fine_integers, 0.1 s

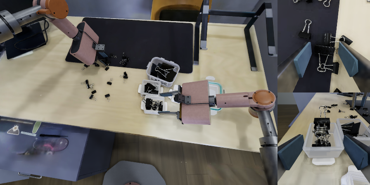R 480 -126 45, 0 90 -44, 100 0 1, 64. L 671 154 21, 7 -34 -94, -100 -8 -5, 45. Camera 293 -95 569, 39 11 -91, 13 -99 -6
47992,-12640,4452,-15342,-15379,-9648,6411,67071,15393,2143,21273,-19852,4186,4451

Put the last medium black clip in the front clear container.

47917,-12772,4280,-15358,-15402,-9618,5928,67180,15267,2142,21303,-19827,4190,4468
